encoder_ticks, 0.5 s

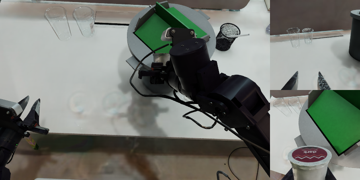R joints 40 91 107 -56 13 29, 353 -57 341, 70 32 -64, 20 -95 -25, 33. L joints 19 30 26 -6 30 6, 274 303 243, 97 -19 -17, -20 -98 -1, 32. Camera 56 10 793, 44 0 -90, 4 -100 2
2507,3083,3265,1413,2201,2375,33,2262,2392,2345,1979,2386,2116,32

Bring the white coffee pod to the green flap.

2485,3228,3369,1527,2297,2388,17,2262,2392,2345,1979,2386,2116,32
